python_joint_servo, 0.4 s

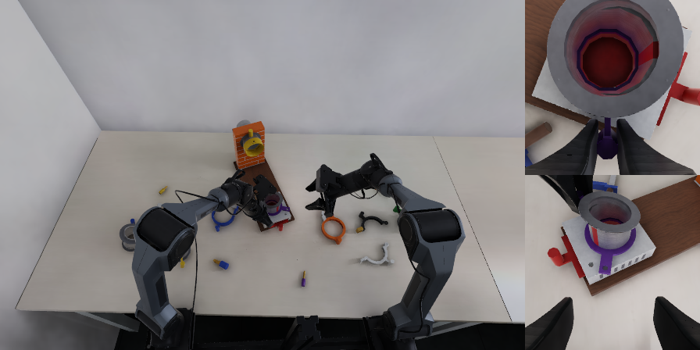R joints 1 110 -70 54 58 -110, 362 -96 113, 6 69 -72, 100 -9 1, 60. L joints -36 108 -65 -9 34 22, 331 65 60, 20 -23 -95, -73 -68 1, 13. Camera -117 41 929, 57 2 -82, 3 -100 0
right.servo_j([0.009, 1.918, -1.222, 0.945, 1.008, -1.914])
right.gripper.move(0.060)
left.servo_j([-0.621, 1.894, -1.135, -0.157, 0.602, 0.391])
left.gripper.move(0.013)

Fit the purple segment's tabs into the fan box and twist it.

left.servo_j([-0.549, 1.922, -1.191, -0.269, 0.658, 0.785])
left.gripper.move(0.000)
